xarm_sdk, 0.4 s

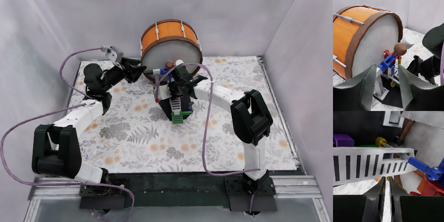R 453 -13 103, 51 37 -78, 73 29 62, 5. L 424 139 301, 65 -75 13, -76 -65 1, 36. Camera -126 23 853, 51 2 -86, 0 -100 -2
right.set_servo_cartesian([452.6, -13.0, 103.2, 141.6, -7.2, 117.4])
right.set_gripper_position(46)
left.set_servo_cartesian([423.7, 139.0, 301.1, 2.9, -82.7, 127.8])
left.set_gripper_position(344)

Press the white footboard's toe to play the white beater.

right.set_servo_cartesian([454.4, -6.6, 109.0, 140.7, -7.0, 118.3])
right.set_gripper_position(48)
left.set_servo_cartesian([423.7, 139.0, 301.2, 2.7, -82.7, 127.9])
left.set_gripper_position(345)
